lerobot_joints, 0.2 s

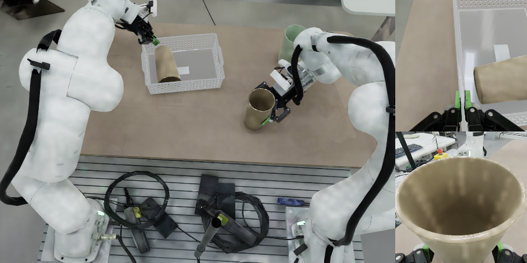R joints 6 12 1 -132 51 95 -148, 347 -167 59, -55 72 -42, 80 61 0, 75. L joints -39 30 38 -101 -61 114 108, 644 208 64, 2 -58 -82, -99 -14 7, 8. Camera -230 24 1123, 43 0 -90, 5 -100 2
{"right_j1.pos": 5.8, "right_j2.pos": 12.1, "right_j3.pos": 1.3, "right_j4.pos": -131.8, "right_j5.pos": 50.8, "right_j6.pos": 94.9, "right_j7.pos": -147.7, "right_grip.pos": 90, "left_j1.pos": -38.9, "left_j2.pos": 29.8, "left_j3.pos": 37.8, "left_j4.pos": -100.9, "left_j5.pos": -60.6, "left_j6.pos": 113.6, "left_j7.pos": 107.9, "left_grip.pos": 9}

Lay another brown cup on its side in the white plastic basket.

{"right_j1.pos": 6.2, "right_j2.pos": 8.7, "right_j3.pos": 1.6, "right_j4.pos": -132.3, "right_j5.pos": 50.5, "right_j6.pos": 96.4, "right_j7.pos": -147.3, "right_grip.pos": 42, "left_j1.pos": -38.9, "left_j2.pos": 29.8, "left_j3.pos": 37.8, "left_j4.pos": -100.9, "left_j5.pos": -60.6, "left_j6.pos": 113.6, "left_j7.pos": 107.9, "left_grip.pos": 0}
